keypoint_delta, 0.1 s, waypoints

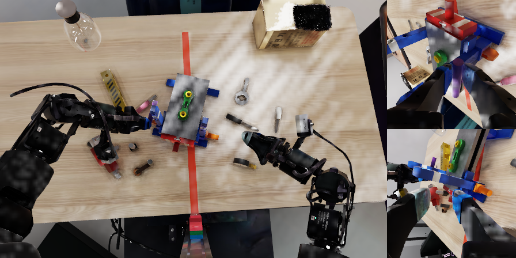R 124 595 121, -76 33 56, 50 85 17, 24. L -109 643 154, 72 70 1, -69 70 17, 12. Camera 750, 1 98 22, 100 -1 0

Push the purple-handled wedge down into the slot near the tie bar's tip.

R499500500499496500504503502 L501503497504494499489511503
